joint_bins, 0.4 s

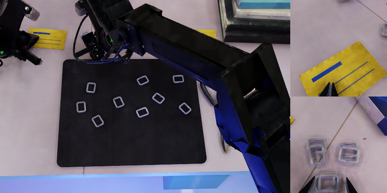R joints 34 139 113 -28 4 2, 500 36 16, 48 28 -83, 50 -86 0, 31. L joints -4 122 71 9 26 25, 515 193 12, 60 -49 -63, -63 -77 0, 0. Camera 4 -7 703, 46 -7 -89, -4 -100 5

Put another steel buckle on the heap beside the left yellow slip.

117 100 83 152 125 125 0 118 97 115 96 126 137 117
